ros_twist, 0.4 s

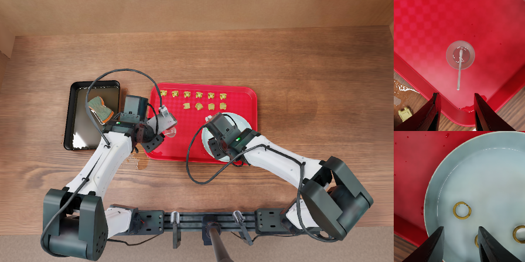R 250 -39 65, 30 16 -94, 42 -91 -3, 34. L 279 167 92, 26 -23 -94, -80 -60 -8, 34. Camera 15 30 928, 31 1 -95, -2 -100 -1

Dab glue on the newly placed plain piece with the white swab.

right_twist: {linear: {x: 0.000, y: 0.000, z: 0.000}, angular: {x: 0.00, y: 0.00, z: 0.00}}
right_gripper: {position: 0.035}
left_twist: {linear: {x: -0.001, y: 0.000, z: -0.006}, angular: {x: 0.00, y: 0.01, z: 0.00}}
left_gripper: {position: 0.035}
